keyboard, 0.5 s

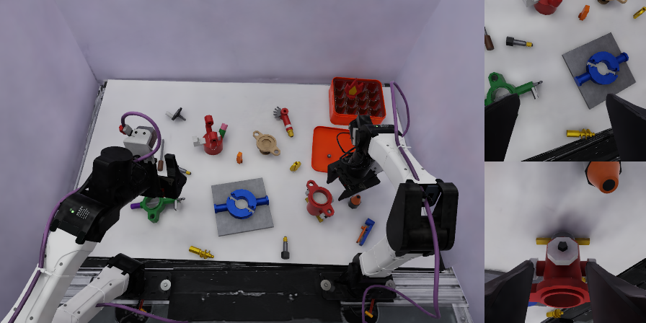R 283 870 425, 0 100 1, 44 0 -90, 51. L -181 702 377, 37 54 76, 93 -24 -28, 87. Camera 965, 0 86 51, 100 0 0

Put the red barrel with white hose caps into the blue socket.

R> r1
